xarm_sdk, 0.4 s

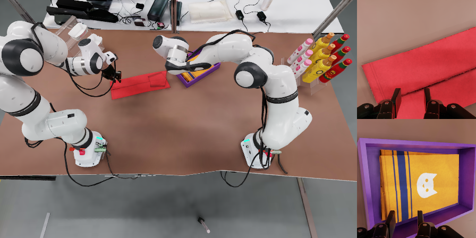R 519 -65 134, 30 -41 -86, 50 -70 51, 34. L 429 406 72, 1 -15 -99, -4 -99 15, 32. Camera -245 -20 1088, 36 -1 -93, 1 -100 1
right.set_servo_cartesian([518.5, -65.2, 133.5, 149.3, -0.5, 35.6])
right.set_gripper_position(339)
left.set_servo_cartesian([428.9, 406.0, 72.2, 171.3, -0.7, -2.3])
left.set_gripper_position(315)

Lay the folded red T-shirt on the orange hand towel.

right.set_servo_cartesian([527.8, -92.1, 179.8, 161.7, 0.3, 36.3])
right.set_gripper_position(334)
left.set_servo_cartesian([413.1, 460.7, 70.3, 171.8, -0.6, 11.9])
left.set_gripper_position(314)
